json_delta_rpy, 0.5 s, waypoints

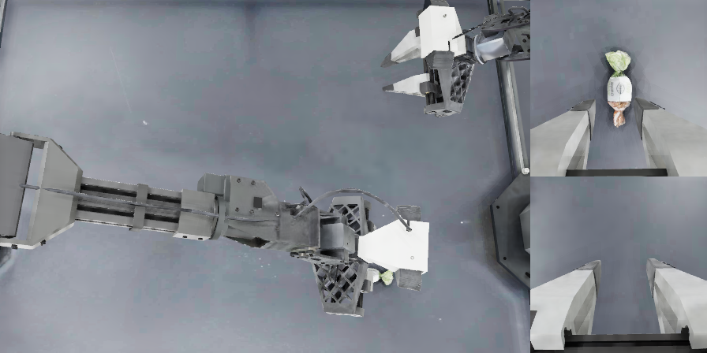R 233 -210 76, 9 68 -73, 99 4 16, 32. L -52 -159 55, -10 -51 -85, -99 13 4, 27. Camera -141 -7 810, 28 -2 -96, 0 -100 2

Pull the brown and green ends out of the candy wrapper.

{"right": {"position": {"x": -0.3, "y": -0.2, "z": -0.3}, "rotation": {"roll": -0.6, "pitch": -0.1, "yaw": -0.4}, "grip": 0.49}, "left": {"position": {"x": -4.0, "y": 6.0, "z": -42.0}, "rotation": {"roll": 1.8, "pitch": -0.3, "yaw": -0.2}, "grip": 0.41}}
